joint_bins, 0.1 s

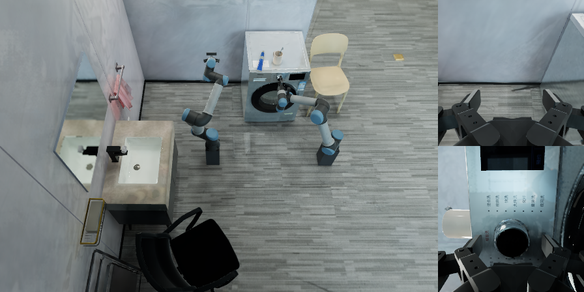R joints -124 -59 84 -204 -145 90, 458 -47 769, 100 1 0, 0 0 -100, 81. L joints 154 -107 77 -106 -70 -17, 499 603 983, 76 0 -64, 1 -100 0, 85. Camera -1782 527 3286, 51 0 -86, 1 -100 0

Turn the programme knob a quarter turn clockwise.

128 128 128 128 128 128 254 128 128 128 128 128 128 255
